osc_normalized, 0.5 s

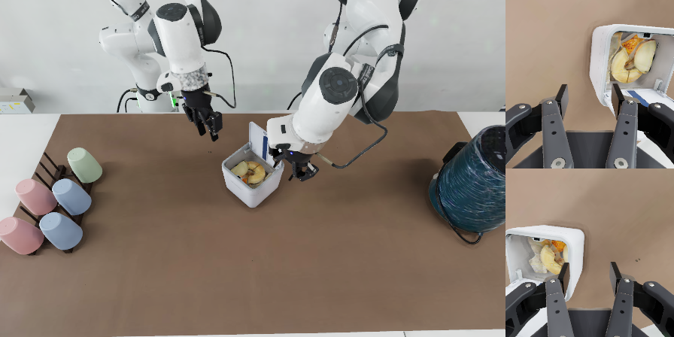R 438 -128 206, 17 15 -97, -64 -73 -23, 51. L 577 84 214, -17 -15 -97, -65 -73 23, 51. Camera 1061 -30 886, -59 3 -81, 3 100 2

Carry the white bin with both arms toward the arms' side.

[0.026, 0.253, -0.154, 0.010, -0.007, -0.032, -0.16, -0.156, -0.116, -0.223, -0.004, -0.001, -0.032, -0.15]
